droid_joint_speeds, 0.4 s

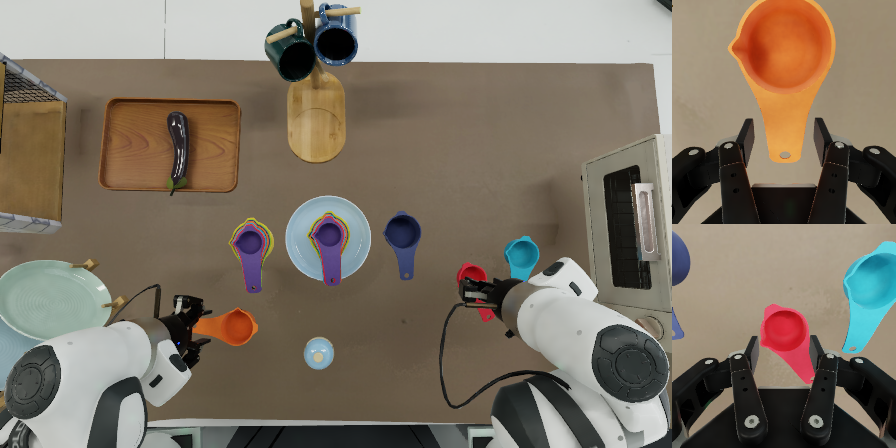R joints 14 -17 1 -155 -7 147 26, 420 -293 76, 18 0 -98, -6 -100 -1, 54. L joints 6 -26 -35 -161 -36 138 97, 333 262 37, -1 -15 -99, -100 3 1, 54. Camera 461 -5 753, 11 0 -99, 0 -100 0

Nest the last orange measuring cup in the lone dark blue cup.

[-0.17, -0.18, -0.06, -0.26, -0.14, 0.23, -0.01, 0.38, 0.00, 0.00, 0.00, 0.00, 0.01, 0.00, 0.00, 0.39]
